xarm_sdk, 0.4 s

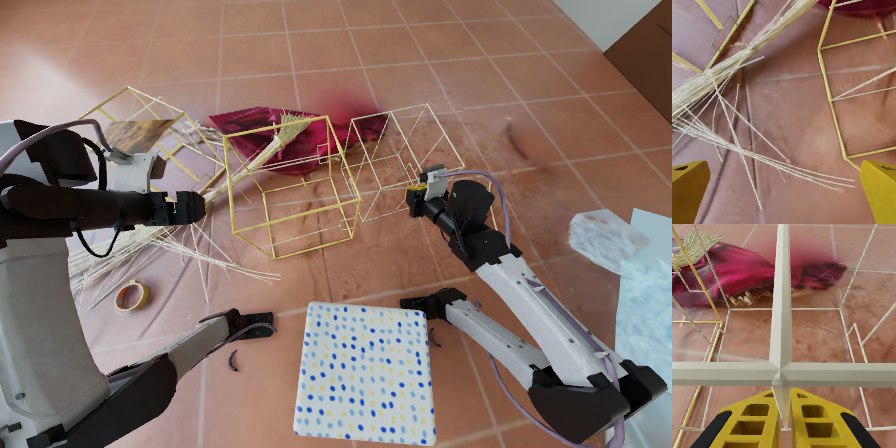R 333 -238 212, 86 20 -47, 22 -97 0, 3. L 275 350 303, 47 0 -88, -3 -100 -2, 94. Camera 57 26 690, 36 -6 -93, -9 -100 3
right.set_servo_cartesian([333.1, -238.2, 211.8, -179.7, -61.8, 12.7])
right.set_gripper_position(27)
left.set_servo_cartesian([274.6, 349.6, 303.3, -179.0, -28.2, -2.0])
left.set_gripper_position(849)

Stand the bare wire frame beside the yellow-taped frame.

right.set_servo_cartesian([333.8, -240.8, 166.4, -180.0, -56.7, 11.2])
right.set_gripper_position(0)
left.set_servo_cartesian([274.6, 349.6, 303.4, -179.0, -28.3, -2.0])
left.set_gripper_position(850)
